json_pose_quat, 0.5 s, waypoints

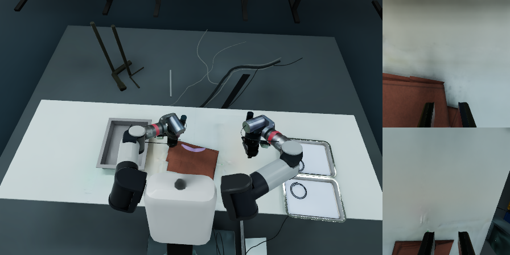R 301 -362 166, -34 -6 -94, -93 -16 34, 25. L 406 118 54, -3 16 -99, 100 4 -3, 25. Camera -166 -33 1343, 47 2 -88, 5 -100 1
{"right": {"position": [0.301, -0.362, 0.166], "rotation": [0.132, 0.755, -0.633, -0.112], "gripper": 0.025}, "left": {"position": [0.406, 0.118, 0.054], "rotation": [0.067, -0.692, -0.718, -0.045], "gripper": 0.025}}

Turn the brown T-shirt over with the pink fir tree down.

{"right": {"rotation": [0.132, 0.755, -0.632, -0.112]}, "left": {"position": [0.400, 0.099, 0.046], "rotation": [0.068, -0.635, -0.768, -0.054]}}
